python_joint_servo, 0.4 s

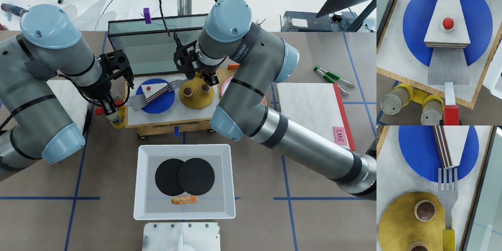R joints 40 -42 96 -90 105 -48, 572 -80 241, 28 8 -96, 89 36 29, 15. L joints -45 -125 -113 -70 -120 7, 457 197 243, 0 0 -100, -90 -43 0, 17. Camera 177 -26 811, 35 -1 -94, -2 -100 0
right.servo_j([0.703, -0.736, 1.672, -1.572, 1.841, -0.845])
right.gripper.move(0.015)
left.servo_j([-0.779, -2.184, -1.965, -1.220, -2.093, 0.122])
left.gripper.move(0.017)

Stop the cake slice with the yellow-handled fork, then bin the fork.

right.servo_j([0.703, -0.738, 1.673, -1.572, 1.841, -0.845])
right.gripper.move(0.001)
left.servo_j([-0.772, -2.245, -1.907, -1.217, -2.090, 0.117])
left.gripper.move(0.000)
